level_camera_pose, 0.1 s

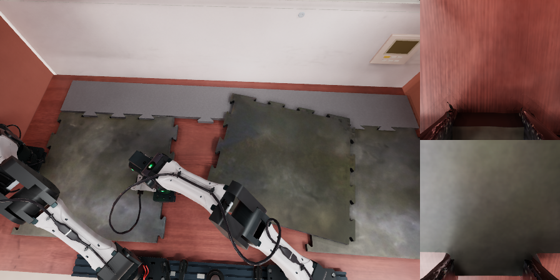R -151 818 208, -5 100 1, 6 -1 100, 44. L -639 816 295, -24 97 1, 5 0 100, 44. Camera 832, -1 89 45, 100 1 0
R462705302495600501506499600044 L340704324476597501505500600044

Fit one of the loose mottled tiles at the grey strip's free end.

R462706302495600499506501600000 L340706325477597501506501600000
